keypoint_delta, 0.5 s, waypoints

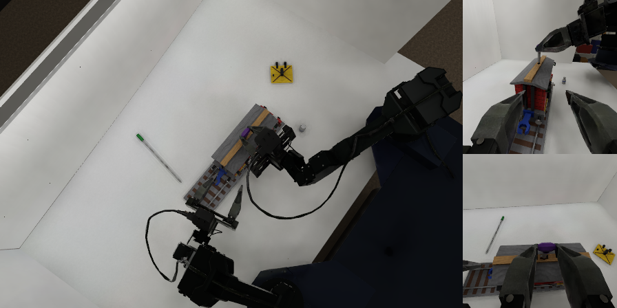R 41 1079 286, -63 45 64, 68 -7 73, 26. L -14 1135 161, 46 8 89, 89 -4 -46, 69. Camera 1280, 0 98 21, 100 0 0

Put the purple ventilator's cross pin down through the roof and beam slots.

R500506500518497520482501482 L500500500504500498496500502
